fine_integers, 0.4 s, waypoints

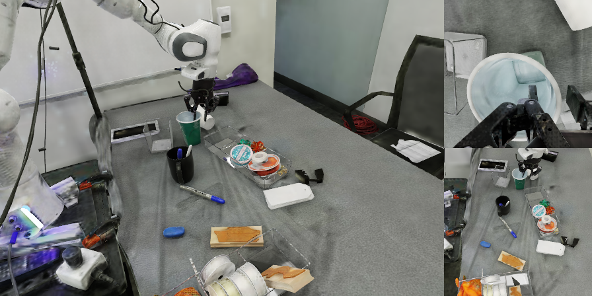R 578 177 105, -20 4 -98, 95 -26 -20, 36. Camera 246 -734 615, 34 75 -56, 89 -46 -7
57818,17748,10477,-23665,-18136,1995,3602

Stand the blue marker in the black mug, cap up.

57700,17465,14228,-23512,-18185,1878,3625
